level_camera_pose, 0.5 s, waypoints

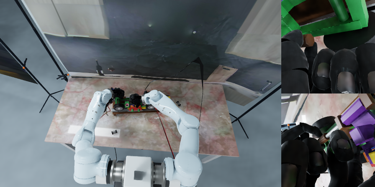R -49 1122 651, -4 86 50, 100 3 3, 25, tips -30 -124 201, -5 -158 188, -6 -127 125, 12 -123 117, 18 -112 91. L -148 1119 684, 70 70 -15, -5 26 97, 13, tips -1 134 207, 11 145 192, 4 121 123, 13 120 110, 29 119 94. Camera 1274, 0 84 54, 100 0 0
R488781413496586550600503503025t500500500i500500500m500500500r500500500l500500500 L463780421570570485495526597013t500500500i500500500m500500500r500500500l500500500

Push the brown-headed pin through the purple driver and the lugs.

R488780413496586550600503503028t501500500i500501500 L467780421570570485495526597000i500501501
